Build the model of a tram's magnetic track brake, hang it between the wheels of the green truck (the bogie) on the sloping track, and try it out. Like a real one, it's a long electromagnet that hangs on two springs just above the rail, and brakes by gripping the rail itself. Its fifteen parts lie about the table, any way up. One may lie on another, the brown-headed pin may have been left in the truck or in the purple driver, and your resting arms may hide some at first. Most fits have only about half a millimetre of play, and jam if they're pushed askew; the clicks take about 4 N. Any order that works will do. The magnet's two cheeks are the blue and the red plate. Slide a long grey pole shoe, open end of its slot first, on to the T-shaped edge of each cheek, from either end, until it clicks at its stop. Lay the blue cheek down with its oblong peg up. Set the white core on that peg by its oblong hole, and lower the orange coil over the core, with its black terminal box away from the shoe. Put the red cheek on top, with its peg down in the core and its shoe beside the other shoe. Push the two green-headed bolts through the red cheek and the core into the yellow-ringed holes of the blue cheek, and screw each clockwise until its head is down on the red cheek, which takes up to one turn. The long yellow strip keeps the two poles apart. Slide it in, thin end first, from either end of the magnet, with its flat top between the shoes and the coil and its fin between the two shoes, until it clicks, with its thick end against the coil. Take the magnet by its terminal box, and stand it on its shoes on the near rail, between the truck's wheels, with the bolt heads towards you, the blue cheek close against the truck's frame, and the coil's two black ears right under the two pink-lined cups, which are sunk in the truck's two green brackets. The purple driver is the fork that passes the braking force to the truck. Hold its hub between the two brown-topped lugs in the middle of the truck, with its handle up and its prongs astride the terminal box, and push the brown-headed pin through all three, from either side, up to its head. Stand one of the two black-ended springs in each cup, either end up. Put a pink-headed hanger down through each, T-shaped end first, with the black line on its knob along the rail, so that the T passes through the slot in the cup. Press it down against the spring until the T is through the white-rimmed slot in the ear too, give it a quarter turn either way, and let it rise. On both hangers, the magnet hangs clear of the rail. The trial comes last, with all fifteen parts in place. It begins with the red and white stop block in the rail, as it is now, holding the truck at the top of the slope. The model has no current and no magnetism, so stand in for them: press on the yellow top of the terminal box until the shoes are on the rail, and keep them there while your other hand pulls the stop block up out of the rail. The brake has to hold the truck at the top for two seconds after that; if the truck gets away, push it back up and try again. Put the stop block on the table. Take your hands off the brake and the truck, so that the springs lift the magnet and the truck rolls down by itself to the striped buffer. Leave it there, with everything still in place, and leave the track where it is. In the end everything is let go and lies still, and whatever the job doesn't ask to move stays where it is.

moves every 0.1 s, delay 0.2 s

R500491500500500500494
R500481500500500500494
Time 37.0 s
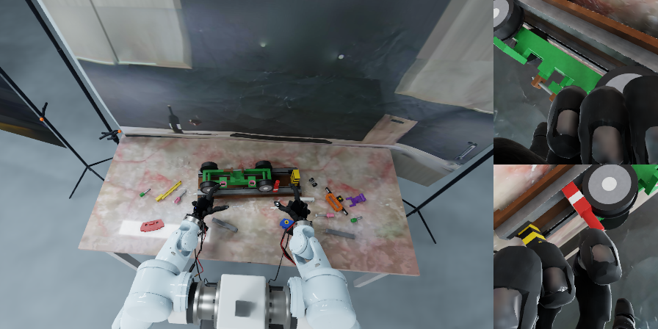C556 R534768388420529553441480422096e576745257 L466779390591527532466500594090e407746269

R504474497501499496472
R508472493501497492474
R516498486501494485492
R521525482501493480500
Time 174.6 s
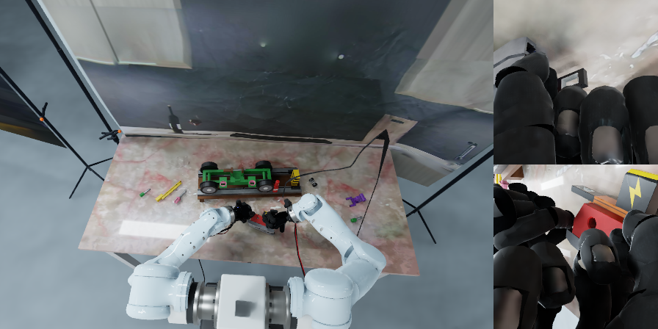C556 R522802377475586544588501548000e594727312 L499805378545586475545503589000e411747299

R503504498 L502501498
R503504499 L502501498
R503505499 L502501498
R503505499 L501501499
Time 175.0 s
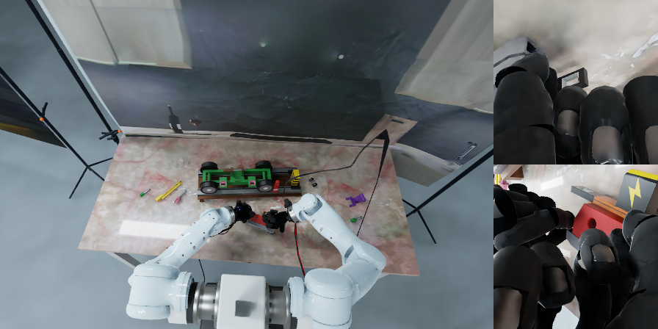C556 R522802377475586544588501548000e594727311 L499805378545586475545503590000e412747299

R503505499 L501501499
R503505499 L501501499
R503504499 L501501499
R503504499 L502501499
R503503499 L501501499
R503503499 L501501499
R503504499 L501501499
R502504499 L501501499
R502505499 L501501499
R503505499 L501501499
R503505499 L501501499
R502505499 L496501501
R502505499 L490501504
R503504499 L487492509
R503504499 L485484515
R503504499 L489479517
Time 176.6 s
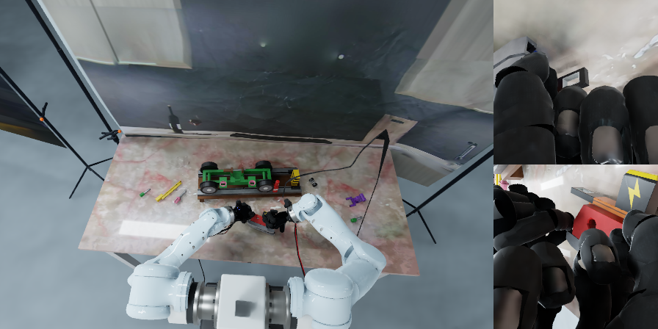C556 R522802377475586544588501548000e594727312 L498804378545585474546503589000e411747299

R503504499 L493479515
R503504499 L495483512
R503504499 L496487510
R503504499 L495494507
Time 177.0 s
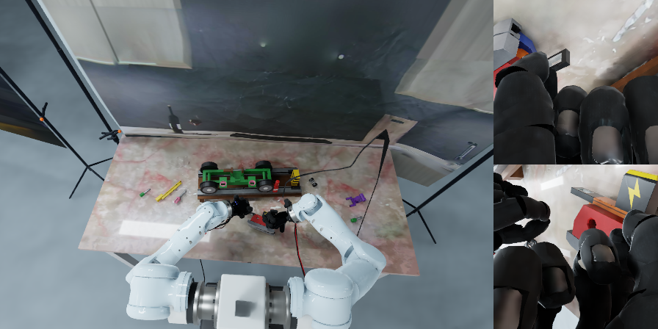C556 R522802377475586544588501548000e594727312 L496797382545585473546504589000e410746301

R503504499 L495497506
R503504499 L495499505
R503504499 L495499505
R503504499 L495499505
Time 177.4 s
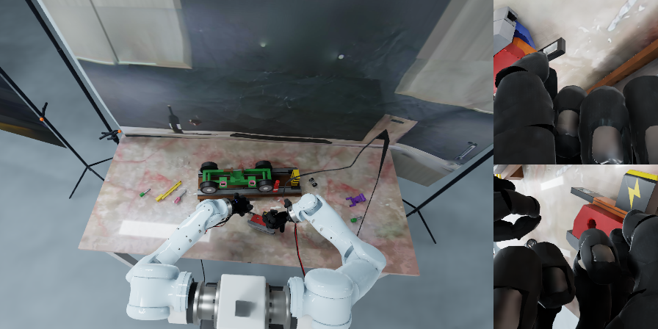C556 R522802377475586544588501548000e594727312 L496795383545585474546503589000e410746302

R503504499 L495499505
R503504499 L496500503
R503504499 L497501502
R503504499 L498501501
R503505499
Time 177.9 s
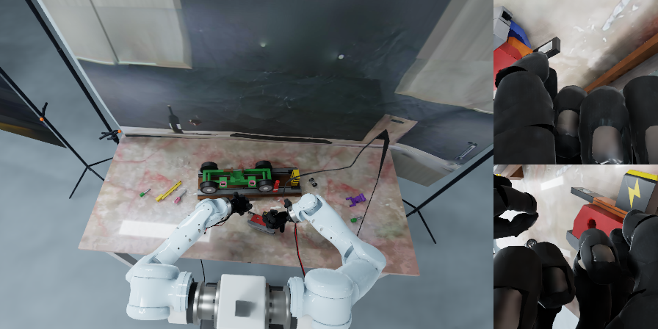C556 R522802377475586544588501548000e594727312 L496795384545586474545503589000e409745303

R503505499
R503505499
R503494499
R503484499
R505481488503500505540 L510499498502501503500
